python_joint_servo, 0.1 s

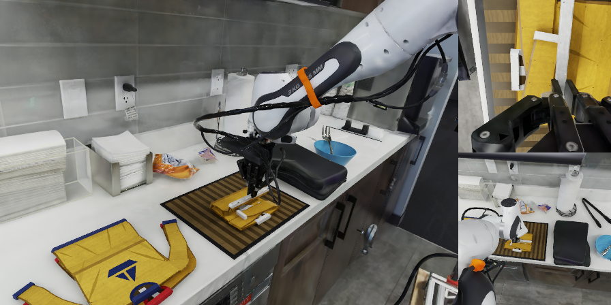R joints -1 14 -5 -125 3 140 88, 558 -54 74, 0 2 -100, 99 -12 -1, 11. Camera 181 638 538, 52 -75 -41, -79 -60 11
arm.servo_j([-0.011, 0.250, -0.092, -2.179, 0.050, 2.447, 1.543])
arm.gripper.move(0.011)

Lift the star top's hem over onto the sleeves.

arm.servo_j([0.008, 0.183, -0.103, -2.349, 0.014, 2.549, 1.583])
arm.gripper.move(0.000)
